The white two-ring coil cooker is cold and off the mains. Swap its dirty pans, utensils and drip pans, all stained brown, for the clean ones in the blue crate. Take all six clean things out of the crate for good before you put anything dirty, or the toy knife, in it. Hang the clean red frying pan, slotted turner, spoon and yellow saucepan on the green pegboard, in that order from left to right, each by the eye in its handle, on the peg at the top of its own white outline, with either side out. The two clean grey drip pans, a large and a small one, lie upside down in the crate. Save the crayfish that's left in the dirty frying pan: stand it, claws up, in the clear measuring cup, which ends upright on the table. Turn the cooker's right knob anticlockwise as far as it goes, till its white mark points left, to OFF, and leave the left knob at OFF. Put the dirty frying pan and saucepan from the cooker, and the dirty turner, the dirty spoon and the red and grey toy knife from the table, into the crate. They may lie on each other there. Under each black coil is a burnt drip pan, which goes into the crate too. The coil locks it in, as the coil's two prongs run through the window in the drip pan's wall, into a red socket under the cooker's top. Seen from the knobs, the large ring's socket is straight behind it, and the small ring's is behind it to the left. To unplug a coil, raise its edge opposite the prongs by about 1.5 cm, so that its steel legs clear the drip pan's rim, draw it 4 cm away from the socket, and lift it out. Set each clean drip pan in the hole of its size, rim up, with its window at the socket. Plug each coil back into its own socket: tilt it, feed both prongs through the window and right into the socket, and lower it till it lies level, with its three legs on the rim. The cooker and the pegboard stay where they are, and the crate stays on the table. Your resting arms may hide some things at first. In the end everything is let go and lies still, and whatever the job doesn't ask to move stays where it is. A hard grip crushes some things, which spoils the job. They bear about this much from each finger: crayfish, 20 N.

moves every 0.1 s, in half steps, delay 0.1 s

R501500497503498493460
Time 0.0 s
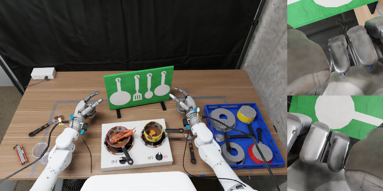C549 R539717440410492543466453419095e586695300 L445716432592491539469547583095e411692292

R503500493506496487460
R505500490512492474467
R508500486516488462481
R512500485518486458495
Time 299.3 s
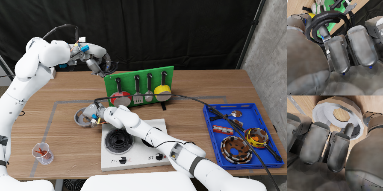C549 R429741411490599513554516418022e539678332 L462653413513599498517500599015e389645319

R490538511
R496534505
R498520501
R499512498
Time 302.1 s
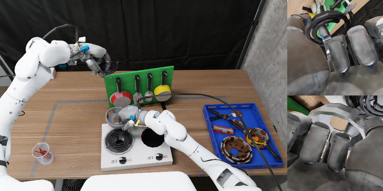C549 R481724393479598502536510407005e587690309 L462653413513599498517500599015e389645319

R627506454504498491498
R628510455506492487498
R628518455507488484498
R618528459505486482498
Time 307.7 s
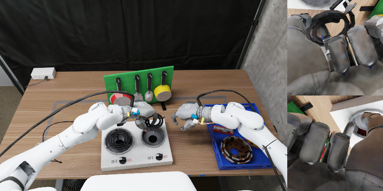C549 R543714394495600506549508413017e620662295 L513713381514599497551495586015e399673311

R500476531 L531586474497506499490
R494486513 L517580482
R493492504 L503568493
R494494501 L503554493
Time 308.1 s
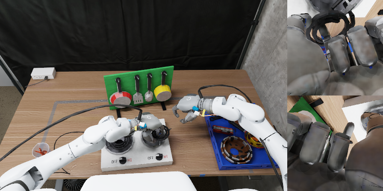C549 R544712398495600507550508414017e619662299 L517728378514599496553496585015e403678309

R497494502 L501534497
R497494502 L501522497
R497494502 L502510499
R497494502 L502504499
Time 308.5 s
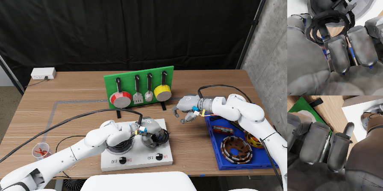C549 R543711398495600507550509414017e619662299 L517733378514599496553496585015e403679308

R498496501
hold
hold
hold
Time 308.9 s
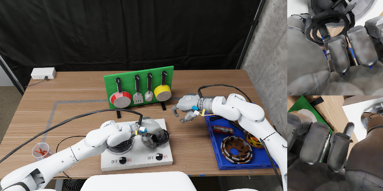C549 R543711398494600507550509414017e619662299 L517733378514599496553496585015e404679309

hold
L498504501498500504490
L497506502497500507490
L493504507
L490502511500500504490
L491502508
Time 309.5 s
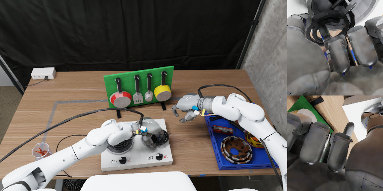C549 R543711398494600507550509414017e619662299 L516734379510599494553499585015e404679309

L491500508
L488500507
L488500510
L487500513503498501490
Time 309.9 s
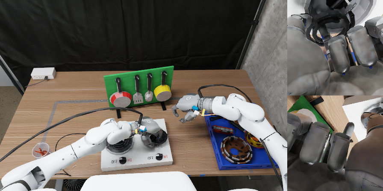C549 R543711398494600507550509414017e619662299 L515735379510599494554500584015e404679310

L487500513
L489500509501500502490
L488500507
L488500510502500503490
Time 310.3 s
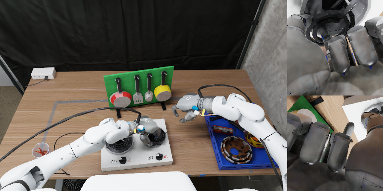C549 R543711398494600507550509414017e619662299 L513735381509599495554499584015e403678310

L488500510
L488500510
L486502511
L488502510
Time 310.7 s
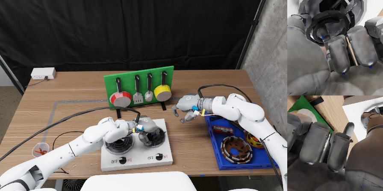C549 R543711398494600507550509414017e619662299 L511735382508600496554499584015e403677310

L486500511502498503490
L486500511
L489500509
L494502506503500505490
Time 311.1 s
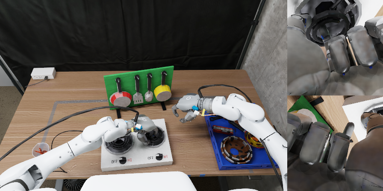C549 R543711398494600507550509414017e619662299 L509736383507600497554499584015e402677310

L496504505505500508490
L502504499508500509490
L505504497508500509490
L504502495
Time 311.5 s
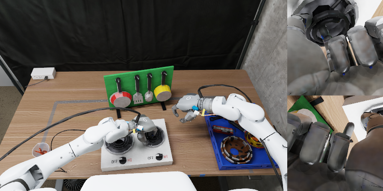C549 R543711398494600507550509414017e619662299 L508737384500600502553498585015e403677310

L504500495
hold
hold
L502498499500500500519
L500498500500500500519
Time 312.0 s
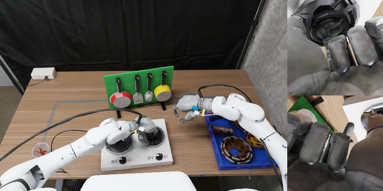C549 R543711398494600507550509414017e619662299 L509737384499600502553498585016e403677310

L500498500500500500514
hold
hold
hold
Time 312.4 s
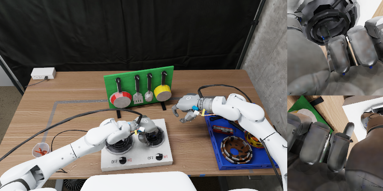C549 R543711398494600507550509414017e619662299 L509737384499600502554499584029e403677310

hold
L500490500
L497480499
L488464496
L476456492
L459456483
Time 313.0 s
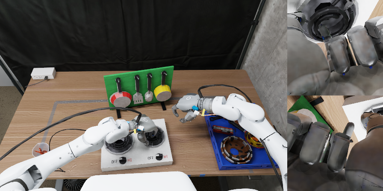C549 R543711398494600507550509414017e619662299 L507732382499600502554499584029e400675309

L448460478
L445466473
L448468474
L461476480
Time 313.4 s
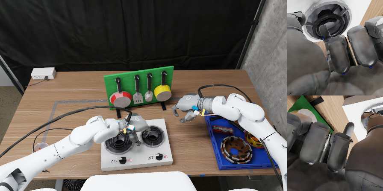C549 R543711398494600507550509414017e619662299 L497724377499600502553499585029e392670304

L473484486
L489492493
L496498498
hold
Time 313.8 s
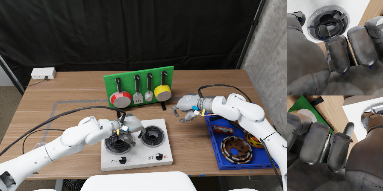C549 R543711398494600507550509414017e619662299 L493722375499600502553499585029e388666301

hold
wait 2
R500500500500500500540 L492484503500500500539
R500500500500500500540 L487468506500498500539
R500500500500500500530 L475432513501496502517
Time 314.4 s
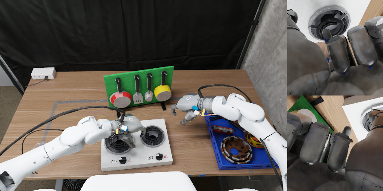C549 R543711398494600507550509414054e619662299 L492720375499600501553499585066e386664301

R500500500500500500515 L467406516
R500500500500500500507 L459388526506496501500
L453384527506494501500
L449386527504492502500
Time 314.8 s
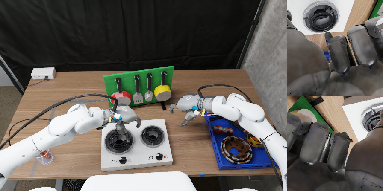C549 R543711398494600507550509414068e619662299 L485701376499600500551501586067e382655301

L444388531504492502500
L430400535504490502500
L416412539504488502500
L399434542504486502500e482466464
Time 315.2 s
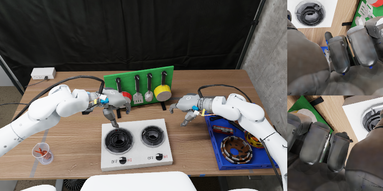C549 R543711398494600507550509414068e619662299 L473681381498600500546501589067e378644298

L393450544503486501500e486476462
L393488541502484499500
L395516540502484499500
L409558529498486501500e494500464
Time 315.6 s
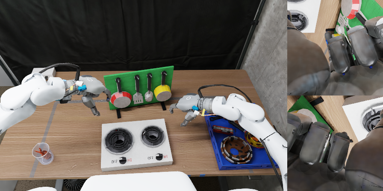C549 R543711398494600507550509414068e619662299 L453677389499600502538498593067e375639291

L421584524498488501500e499522472
L439600515496490498500
L444602512496492498500
L457580506497494499500
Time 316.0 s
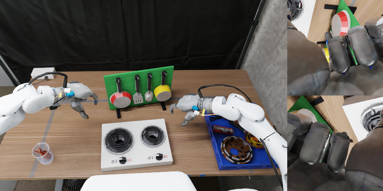C549 R543711398494600507550509414068e619662299 L439693394499600503532497595067e375641286

L471558502e508546490
L485530502e507542496
L497508502
L497500502
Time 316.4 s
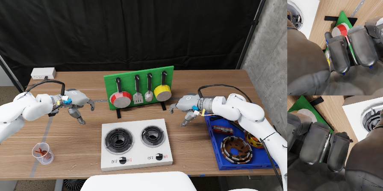C549 R543711398494600507550509414068e619662299 L436700394499600502531499595067e376646285

hold
hold
hold
hold
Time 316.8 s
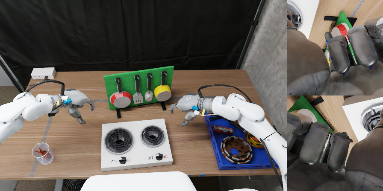C549 R543711398494600507550509414068e619662299 L436700394499600502531499595067e376646285

hold
hold
hold
hold
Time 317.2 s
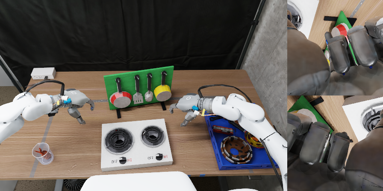C549 R543711398494600507550509414068e619662299 L436700394499600502530499595067e376646285

hold
hold
hold
hold
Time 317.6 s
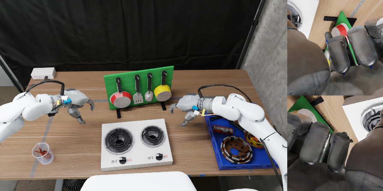C549 R543711398494600507550509414068e619662299 L436701394499600502530499595067e376646285

hold
hold
hold
hold
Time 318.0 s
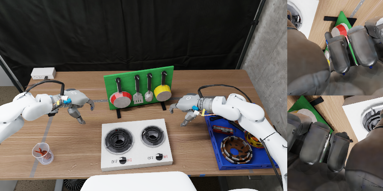C549 R543711398494600507550509414068e619662299 L436700394499600502530499595067e376646285

done
